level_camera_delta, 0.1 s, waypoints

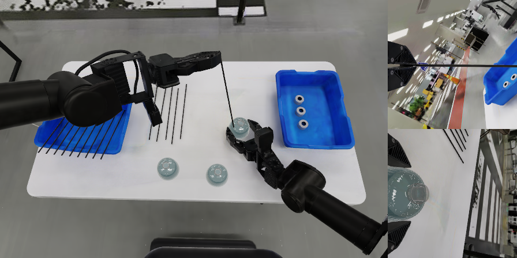R 140 834 370, -33 41 85, 93 0 36, 80. L 37 470 390, 90 18 40, -43 48 76, 3. Camera 856, -3 92 39, 100 3 0

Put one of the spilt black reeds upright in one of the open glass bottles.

R500502498499500499480 L537518472530525508497
